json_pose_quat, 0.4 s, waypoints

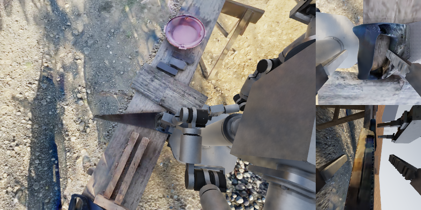R 197 -37 24, 83 53 -17, 15 7 99, 77. L 315 104 51, 8 5 -100, 99 8 8, 71. Camera 334 250 942, 12 -25 -96, -90 -43 0
{"right": {"position": [0.197, -0.037, 0.024], "rotation": [0.305, 0.376, 0.666, 0.568], "gripper": 0.077}, "left": {"position": [0.315, 0.104, 0.051], "rotation": [0.012, 0.677, 0.735, 0.046], "gripper": 0.071}}

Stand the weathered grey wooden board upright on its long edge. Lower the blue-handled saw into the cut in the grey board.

{"right": {"position": [0.232, -0.013, 0.015], "rotation": [0.303, 0.368, 0.671, 0.568]}, "left": {"position": [0.319, 0.104, 0.022], "rotation": [0.015, 0.680, 0.731, 0.042], "gripper": 0.070}}
